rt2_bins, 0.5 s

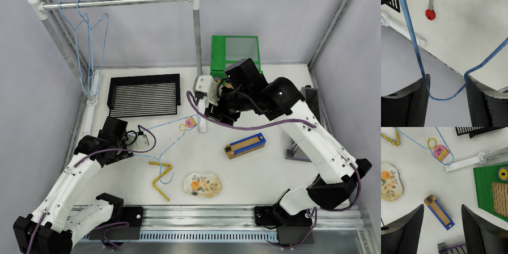R 250 -69 339, 37 58 -73, 93 -26 26, 51. L 214 320 164, 49 16 -86, -81 -29 -51, 51. Camera -174 -13 980, 50 4 -87, 0 -100 -4

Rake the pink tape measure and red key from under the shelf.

0 128 128 128 128 128 128 109 152 95 139 132 91 98 224
